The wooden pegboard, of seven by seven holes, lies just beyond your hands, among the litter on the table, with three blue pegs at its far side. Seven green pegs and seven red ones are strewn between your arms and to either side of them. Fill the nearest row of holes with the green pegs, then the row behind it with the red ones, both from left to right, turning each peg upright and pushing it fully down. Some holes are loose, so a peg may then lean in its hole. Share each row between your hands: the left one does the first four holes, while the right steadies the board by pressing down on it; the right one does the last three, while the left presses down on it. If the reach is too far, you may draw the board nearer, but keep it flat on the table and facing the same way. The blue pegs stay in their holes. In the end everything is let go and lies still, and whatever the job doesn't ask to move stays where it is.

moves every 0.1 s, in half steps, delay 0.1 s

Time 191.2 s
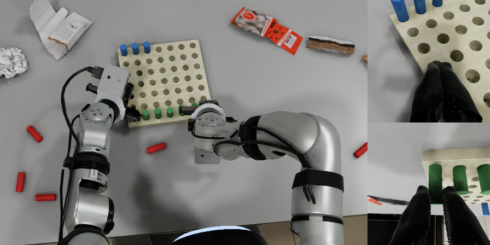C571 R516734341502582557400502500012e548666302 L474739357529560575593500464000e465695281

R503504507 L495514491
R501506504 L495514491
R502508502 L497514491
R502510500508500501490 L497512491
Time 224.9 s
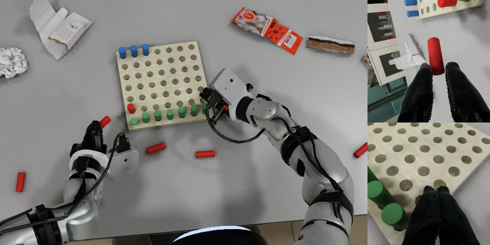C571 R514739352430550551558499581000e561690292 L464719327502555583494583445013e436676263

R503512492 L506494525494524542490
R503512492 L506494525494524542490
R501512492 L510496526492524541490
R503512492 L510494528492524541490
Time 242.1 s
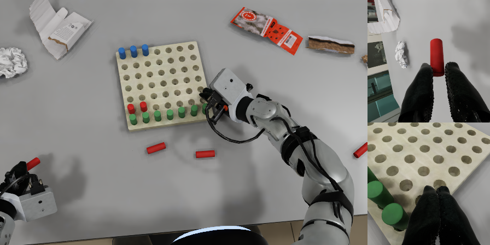C571 R514739352430550551558498581000e561690292 L430725309508559580501580440012e432662246

R503514492 L554478530494520525490
R503512492 L559478537492522525490
R501512492 L553478536494520523490
R501512492 L557482537494520523490
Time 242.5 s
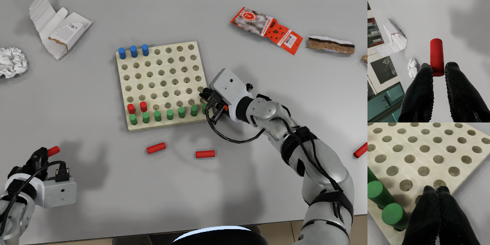C571 R514739352430550551558498581000e561690292 L440722314509564576482576438012e432660247

R503514492 L563484538494522525490
R501512492 L561482537497520522490
R501512492 L559484537496520524490
R501512492 L565486540494522525490
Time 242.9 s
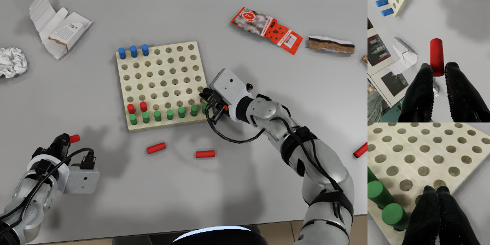C571 R514739352430550551558498581000e561690292 L450720320509569572464570438012e432663252

R503512492 L561486539497522522490e506530541
R501512492 L559490537494520523490e511532546
R503514492 L562488544496522526490
R503514492 L560484545498520524490
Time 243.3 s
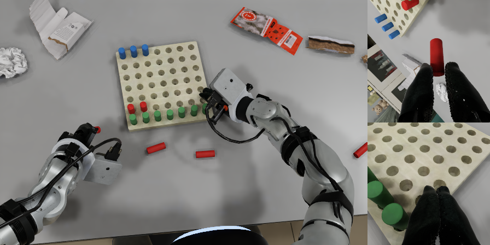C571 R514739352430550551558498581000e561690292 L461719325509574567448561440012e434667260

R503512492 L556492543496520524490
R499512492 L561500541492520525490
R501512492 L559500539494520523490
R503512492 L555504537492522525490
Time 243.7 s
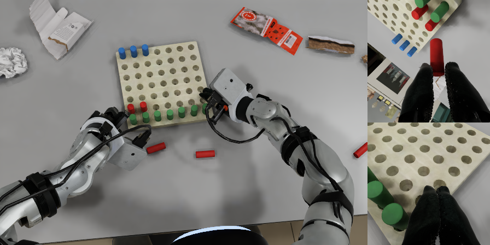C571 R514739352430550551558498581000e561690292 L472719333507577563432550446012e439670271

R501512492 L557506539490524529490
R503514492 L561508539487530532490
R503514492 L551512536487530534490
R501512492 L538516528485530534490
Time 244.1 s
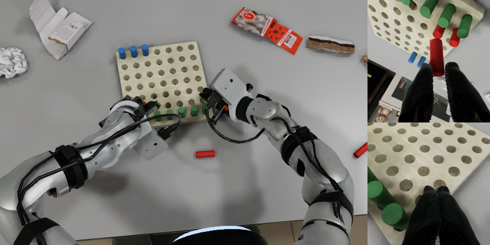C571 R514739352430550551558498581000e561690292 L483721338504582556417534456012e448670282

R501512492 L537516526483530532490
R501512492 L527516520481530532490
R503512492 L522516515479528529490
R501512492 L513510510487518518490
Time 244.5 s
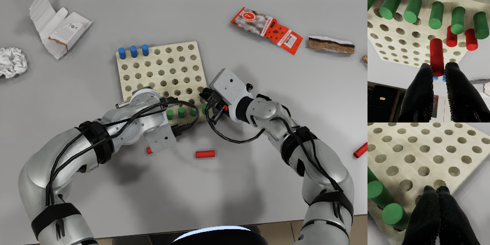C571 R514739352430550551558498581000e561690292 L488724342496588548405512470012e458668289

R503512492 L509510507490514513490
R503514492 L509508507492512511490
R503512492 L513504506495510507490
R503512492 L507502507499506504490
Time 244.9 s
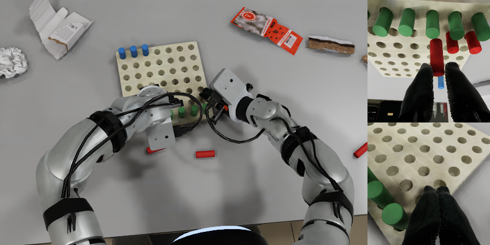C571 R514739352430550551558498581000e561690292 L489728342492591541402501478012e463668292

R501512492 L507504505
R503512492 L509504505
R503514492 L509504505
R503512492 L509504507
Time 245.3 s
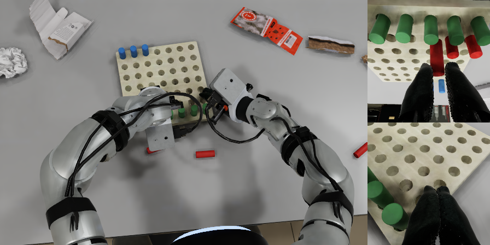C571 R514739352430550551558498581000e561690292 L489730342491591540402500480012e465669292

R503512492 L509504507
R501512492 L509502507
R503512492 L509498507
R503514492 L511496506
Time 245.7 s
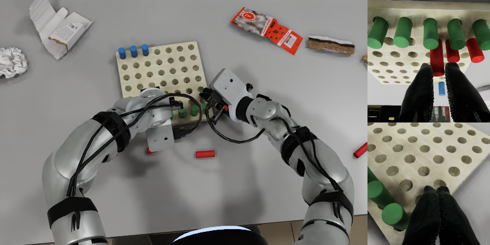C571 R514739352430550551558498581000e561690292 L489731342491591540402500480012e465670292

R503514492 L511494506
R503514492 L509494505
R501512492 L509494505
R499512492 L507494505
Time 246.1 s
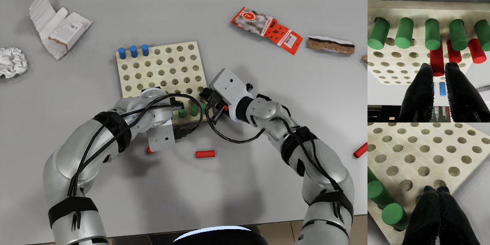C571 R514739352430550551558498581000e561690292 L489731343491591541402500480012e465670292

R499512492 L505494505
R501512492 L504494503
R499512490 L502496502
R499512490
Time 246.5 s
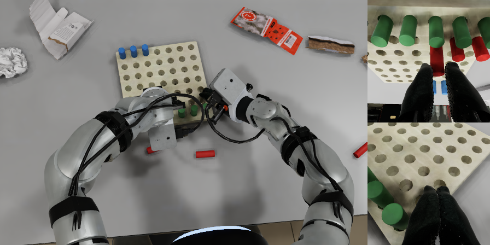C571 R514739352430550551558498581000e561690292 L490731343492591541402500480012e466670292

R503512492
R503514492
R503514492 L500504500
R503512492 L500510500
R499512490 L500512502
R501512490 L498516500
R503514492 L496516497
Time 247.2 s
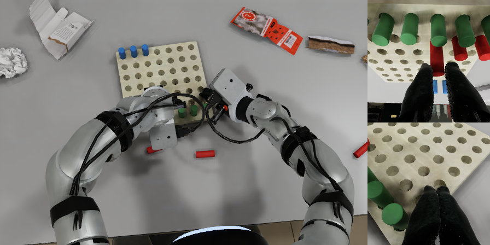C571 R514739352430550551558498581000e561690292 L490731344492590542402500480012e466670292

R503514492 L496514497
R503514492 L498512500
R499512490 L498510502
R499512490 L496512499
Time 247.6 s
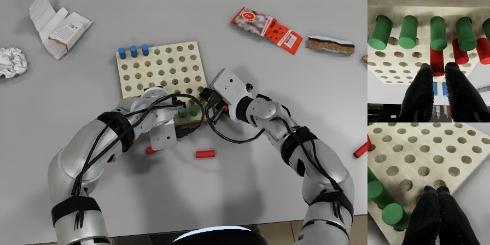C571 R514739352430550551558498581000e561690292 L490732344492590542402500480012e467671292

R501512492 L496512499
R503514492 L498514498506500501490
R503514492 L499516496512500504490
R501512492 L499518494519500505490
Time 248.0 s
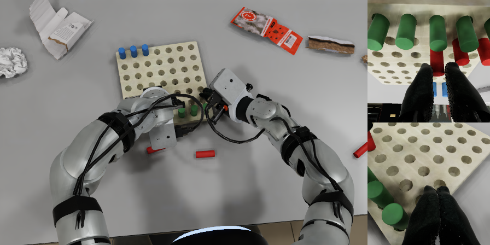C571 R514739352430550551558498581000e561690292 L490734345492589544402501480012e467672292

R499512490 L503518494521500507490
R499512490 L501512496516500504490
R501512492 L500506498508500503490
R503514492 L500504498
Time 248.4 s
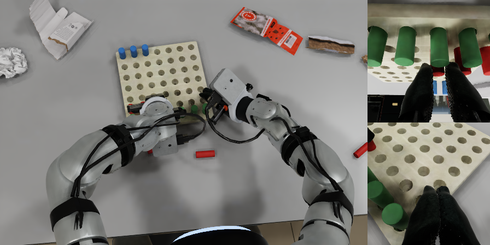C571 R514739352430550551558498581000e561690292 L490736344489584553402500480012e465675291

R503514492 L499506496
R501512492 L499506496
R499512490 L501506496
R499512490 L499504496
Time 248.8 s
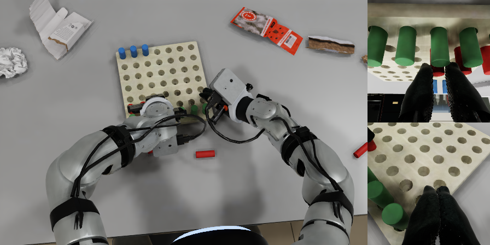C571 R514739352430550551558498581000e561690292 L490736344489584554402500480012e465675291

R501512492 L500504498
R503514492
R503514492
R503514492
R499512490 L500500498498500500514
R499512490 L500500498498500500506
R501512492 L500490498
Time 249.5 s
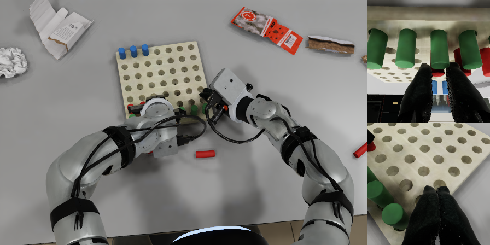C571 R514739352430550551558498581000e561690292 L490736344489584553402500481017e465675291

R503514492 L500480500
R503514492 L502466502
R501512492 L504458503
R499512490 L502458498498498490500
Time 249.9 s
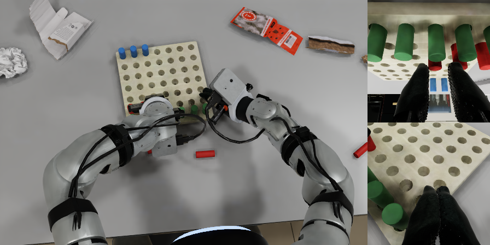C571 R514739352430550551558498581000e561690292 L490733344488584553402499480018e464673291

R499512490 L501460492493498479500
R501512492 L501468478487494466500
R503514492 L503476466484494459500
R503514492 L504484458483492453500
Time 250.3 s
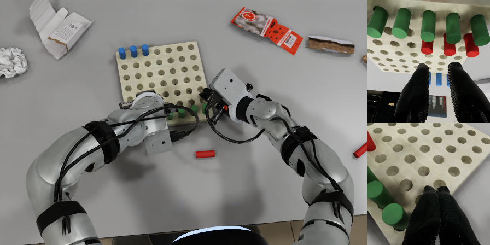C571 R514739352430550551558498581000e561690292 L487728341496588548403509476018e458670289

R503514492 L505492454483492453500
R499512490 L504496456483490453500
R499512490 L506496458483488453500
R501512492 L504498462481486453500
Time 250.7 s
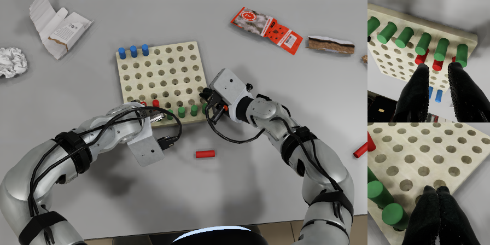C571 R514739352430550551558498581000e561690292 L486728333516591538410529468018e449669284

R503514492 L503498464480484455500
R503514492 L503500468482484455500
R501512492 L498502471482482455500
R499512490 L500502476482480455500
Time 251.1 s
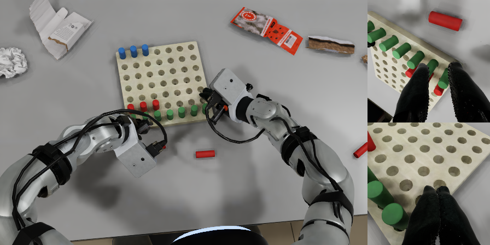C571 R514739352430550551558498581000e561690292 L485730326535589530423546455018e444671278

R499512490 L499500482482480457500
R503512492 L501494492490486470500
R503514492 L501494494491486468500
R503514492 L499496494489484466500
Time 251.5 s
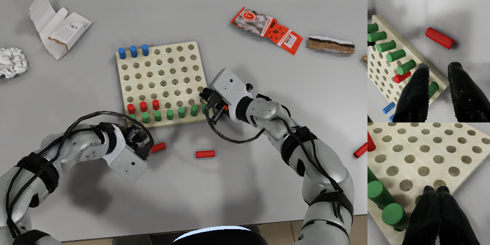C571 R514739352430550551558498581000e561690292 L484732322550583525438555443018e442673275

R503514492 L499496496490486472500
R499512492 L500494500490484470500
R499512490 L502496500487482464500
R499512490 L500498498484478455500
